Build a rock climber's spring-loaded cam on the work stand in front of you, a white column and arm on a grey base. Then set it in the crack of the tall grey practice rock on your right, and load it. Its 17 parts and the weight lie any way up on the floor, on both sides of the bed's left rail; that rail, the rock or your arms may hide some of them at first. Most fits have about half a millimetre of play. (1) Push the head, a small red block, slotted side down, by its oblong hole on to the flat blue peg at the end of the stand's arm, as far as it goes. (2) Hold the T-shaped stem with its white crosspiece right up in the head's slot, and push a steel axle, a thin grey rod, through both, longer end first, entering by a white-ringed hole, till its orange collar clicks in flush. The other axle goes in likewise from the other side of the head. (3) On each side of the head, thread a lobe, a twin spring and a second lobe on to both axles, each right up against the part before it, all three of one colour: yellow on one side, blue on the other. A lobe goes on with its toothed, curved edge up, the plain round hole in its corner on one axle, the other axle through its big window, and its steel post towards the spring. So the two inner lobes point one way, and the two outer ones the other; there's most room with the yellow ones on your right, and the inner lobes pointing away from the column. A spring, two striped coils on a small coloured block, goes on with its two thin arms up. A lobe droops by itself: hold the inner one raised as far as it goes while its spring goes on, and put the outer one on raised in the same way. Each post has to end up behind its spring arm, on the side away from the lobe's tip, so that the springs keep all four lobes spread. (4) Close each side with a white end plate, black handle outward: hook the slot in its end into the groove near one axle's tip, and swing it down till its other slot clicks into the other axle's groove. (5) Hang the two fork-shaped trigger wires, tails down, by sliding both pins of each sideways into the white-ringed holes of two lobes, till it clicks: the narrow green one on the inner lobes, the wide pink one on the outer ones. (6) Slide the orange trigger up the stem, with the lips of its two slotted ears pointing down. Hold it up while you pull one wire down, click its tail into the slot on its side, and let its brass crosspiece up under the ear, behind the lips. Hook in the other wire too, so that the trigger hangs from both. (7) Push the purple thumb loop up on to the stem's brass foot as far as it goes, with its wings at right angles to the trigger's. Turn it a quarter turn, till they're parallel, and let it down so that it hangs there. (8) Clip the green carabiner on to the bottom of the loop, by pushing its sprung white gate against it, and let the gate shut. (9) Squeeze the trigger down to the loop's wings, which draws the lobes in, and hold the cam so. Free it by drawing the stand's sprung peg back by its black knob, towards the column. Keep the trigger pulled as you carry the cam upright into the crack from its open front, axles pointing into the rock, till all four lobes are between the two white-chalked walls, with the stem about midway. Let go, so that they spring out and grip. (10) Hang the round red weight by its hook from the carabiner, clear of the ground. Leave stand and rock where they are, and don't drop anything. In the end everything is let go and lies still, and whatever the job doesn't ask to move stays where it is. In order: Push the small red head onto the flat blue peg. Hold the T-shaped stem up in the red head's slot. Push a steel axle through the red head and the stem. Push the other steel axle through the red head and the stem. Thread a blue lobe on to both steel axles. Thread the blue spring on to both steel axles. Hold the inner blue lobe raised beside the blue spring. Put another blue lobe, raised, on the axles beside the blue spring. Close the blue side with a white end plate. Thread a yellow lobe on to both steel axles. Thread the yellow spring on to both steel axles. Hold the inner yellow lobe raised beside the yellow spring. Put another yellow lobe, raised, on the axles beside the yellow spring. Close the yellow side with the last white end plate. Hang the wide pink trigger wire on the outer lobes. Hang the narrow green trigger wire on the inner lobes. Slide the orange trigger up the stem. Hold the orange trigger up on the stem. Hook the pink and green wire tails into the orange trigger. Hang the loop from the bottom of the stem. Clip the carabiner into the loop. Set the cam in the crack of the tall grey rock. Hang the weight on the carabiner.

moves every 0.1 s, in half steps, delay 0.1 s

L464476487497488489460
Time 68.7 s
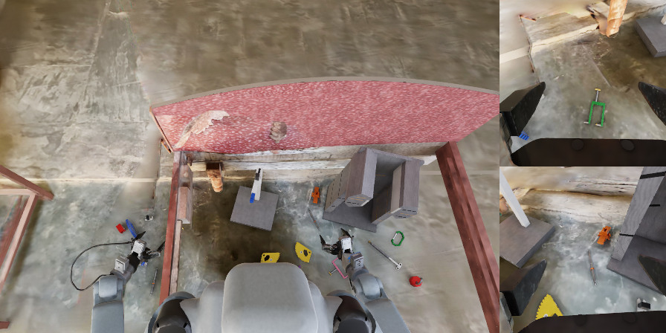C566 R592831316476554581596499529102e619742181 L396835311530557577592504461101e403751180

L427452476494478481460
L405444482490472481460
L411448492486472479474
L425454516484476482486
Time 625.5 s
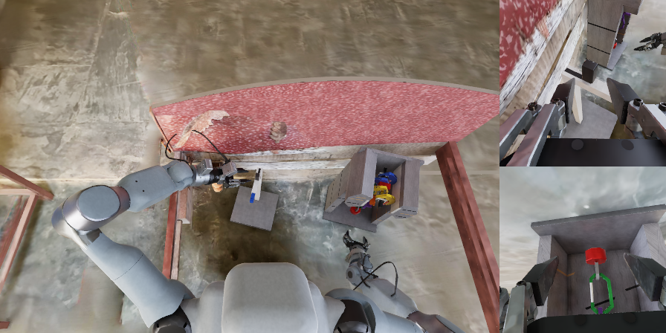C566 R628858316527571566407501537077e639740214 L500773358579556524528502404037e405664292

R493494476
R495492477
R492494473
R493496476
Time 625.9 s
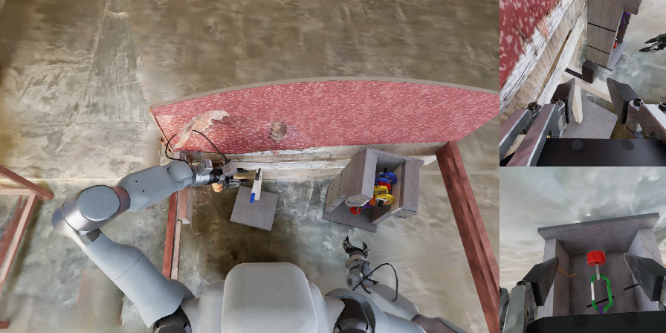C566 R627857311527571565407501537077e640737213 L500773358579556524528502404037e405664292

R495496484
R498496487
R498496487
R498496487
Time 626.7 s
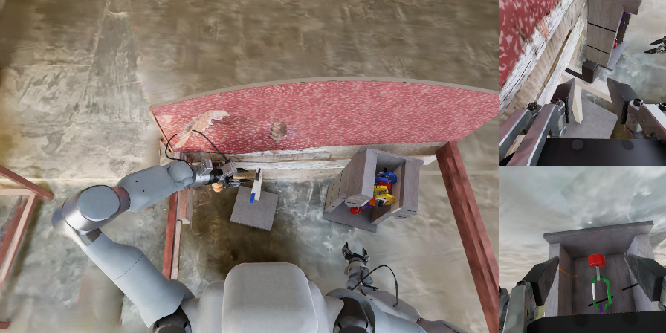C566 R625856303527571565407501536077e641733212 L500773358579556524528502404037e405664292

R501496503
R501498503
hold
R501498503
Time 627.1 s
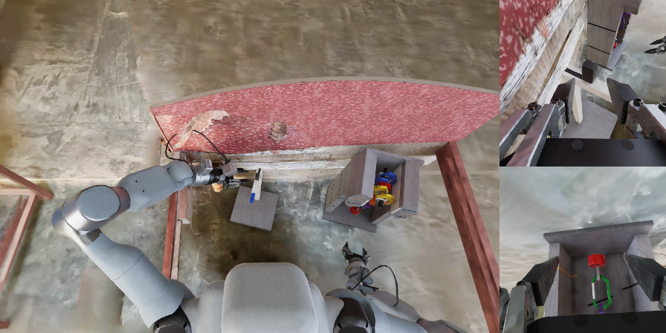C566 R625856304527571565407501536077e641733212 L500773358579556524528502404037e405664292

hold
hold
hold
hold
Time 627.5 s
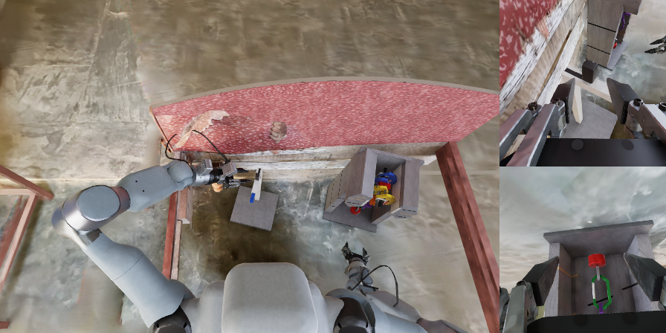C566 R625856304527571565407501536077e641733212 L500773358579556524528502404037e405664292

hold
hold
hold
hold
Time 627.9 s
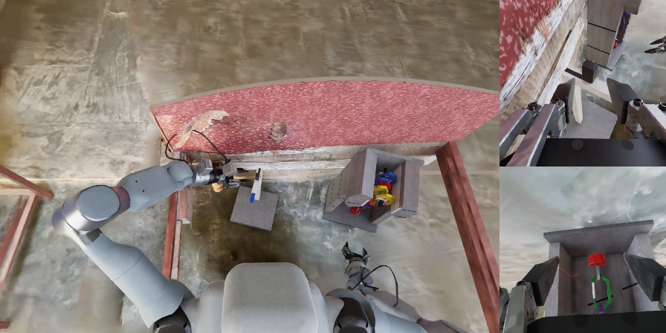C566 R625856304527571565407501536077e641733212 L500773358579556524528502404037e405664292

done
